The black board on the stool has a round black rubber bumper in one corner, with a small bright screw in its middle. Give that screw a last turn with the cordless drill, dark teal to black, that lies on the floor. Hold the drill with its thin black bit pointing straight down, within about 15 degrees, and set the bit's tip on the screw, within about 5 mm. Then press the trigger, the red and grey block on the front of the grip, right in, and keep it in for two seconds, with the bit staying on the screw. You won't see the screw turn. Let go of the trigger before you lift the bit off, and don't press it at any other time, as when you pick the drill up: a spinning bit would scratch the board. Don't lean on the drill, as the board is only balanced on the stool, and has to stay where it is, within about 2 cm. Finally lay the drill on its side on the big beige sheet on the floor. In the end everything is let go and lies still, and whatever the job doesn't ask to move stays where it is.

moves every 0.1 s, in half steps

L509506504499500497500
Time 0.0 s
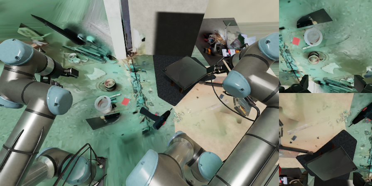C555 R591636370500588548400501500087 L409637371499588548400498500087

L531524518494498490500
L569552536486494479500
L613586556474490467500
L658622569462484455500
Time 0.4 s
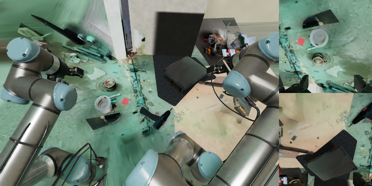C555 R591636370500588548400501500087 L416643375504590543400506498087

L698656573449476446500
L664630557458480455500
L685652549448474452500
L706672539436470448500
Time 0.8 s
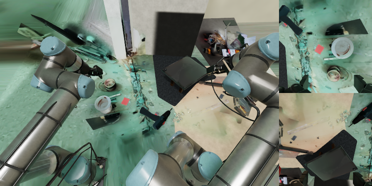C555 R591636370500588548400501500087 L435657382519594529403523488087

L667640527446474460500
L689662515435468456500
L702678497423464457500
L662644493436470466500
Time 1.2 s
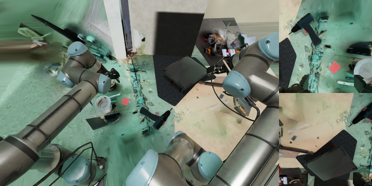C555 R591636370500588548400501500087 L460679385536593505413536466087

L676660478425466467500
L678668461417462470500
L685678446407458472500
L644640453425466481500
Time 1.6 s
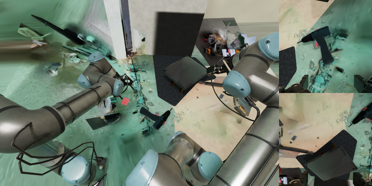C555 R591636370500588548400501500087 L482699381550585482425531442087

L632634445423466484500
L617624440426468488500
L607616437427470490500
L592602441432474493500
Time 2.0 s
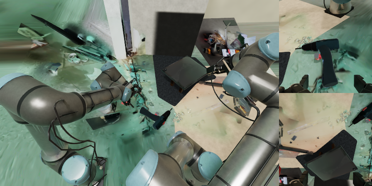C555 R591636370500588548400501500087 L497714375558573464436514425087

L568578453446480496500
L545550468465488498500
L525530481480492499500
L512516488489496499500
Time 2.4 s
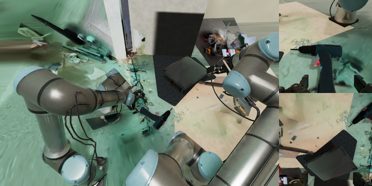C555 R591636370500588548400501500087 L503721370562565456441502420087

L507508495
L504504497
hold
hold
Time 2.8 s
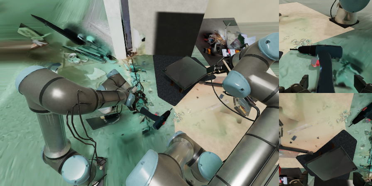C555 R591636370500588548400501500087 L504722370562564455441500419087

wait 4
L505506498
L511514496
L519522494
L524530492
L525532490
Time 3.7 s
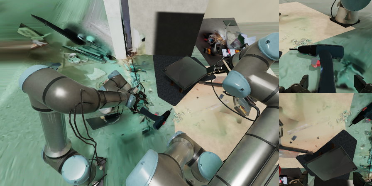C555 R591636370500588548400501500087 L506725369562564455441500419087

L528534489500498500500
L529536487
L527536486
L528536485
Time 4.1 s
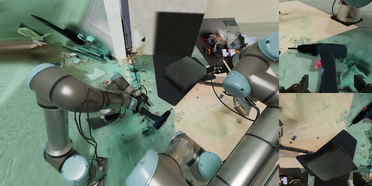C555 R591636370500588548400501500087 L509729368563564456442500419087

L528536485
L529536483
L527536482
L527536482
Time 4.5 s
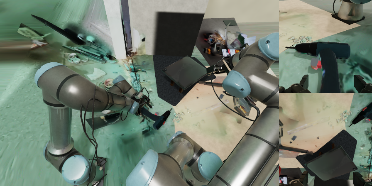C555 R591636370500588548400501500087 L513733366563564456442500419087

L524530483
L521528484
L521526486
L517522488
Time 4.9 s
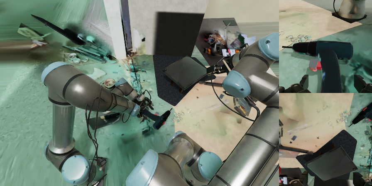C555 R591636370500588548400501500087 L516736364563564456442500419087

L514518489
L508514493500498500460
L504508496500498500460
L502506496500498500460
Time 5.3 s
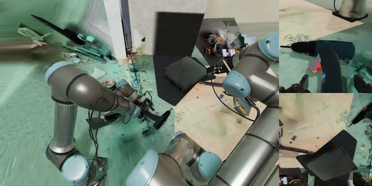C555 R591636370500588548400501500087 L517738363563564456442500418087

hold
L499502497499500502460
L498502499499500502460
L500500500499500502460
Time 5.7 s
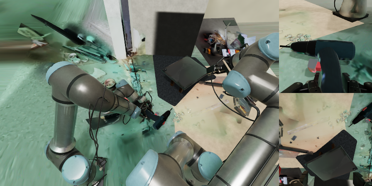C555 R591636370500588548400501500087 L517738363563564456443500418048

L500500500500500500460
L500500500500500500460
L500498500500500500460
L500498500500500500460
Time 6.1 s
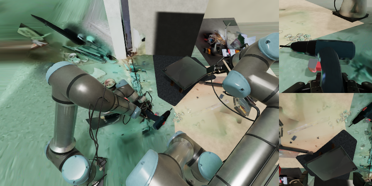C555 R591636370500588548400501500087 L517739363563564456443500418042

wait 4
L500492500506502505490
L500486500512502512490
L504476500519502520490
L508468497525502526490
L509464495527500527490
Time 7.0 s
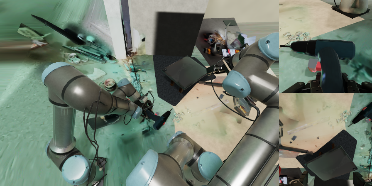C555 R591636370500588548400501500087 L517737363558570459442500418042

L512460493531500531490
L516458490532500534490
L513464491530500530490
L516464490531502533490
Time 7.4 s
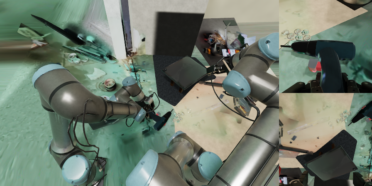C555 R591636370500588548400501500087 L519733362546583470442503419042

L516464490534502535490
L513470491528502529490
L515466492527498531490
L514462494526496533490
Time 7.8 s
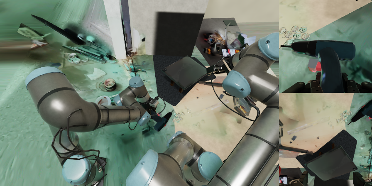C555 R591636370500588548400501500087 L520730360535591479441504420042

L513464495522494531490
L509458495513484529490
L505454498504474529490
L503460499498474521490
